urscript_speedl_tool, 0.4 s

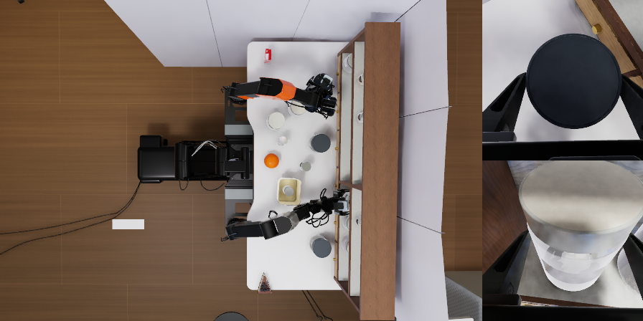R 516 1868 -232, 96 26 8, 8 0 -100, 88. L 382 1905 305, 35 71 61, 86 0 -50, 92. Camera 2001, 1 100 -3, 100 -1 0

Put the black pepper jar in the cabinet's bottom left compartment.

speedl(in_tool([-0.008, -0.003, -0.111, 0.02, 0.01, -0.01]), a=5) # right
rq_move(14) # right
speedl(in_tool([0.023, -0.002, -0.058, -0.02, -0.01, 0.03]), a=5) # left
rq_move(0) # left
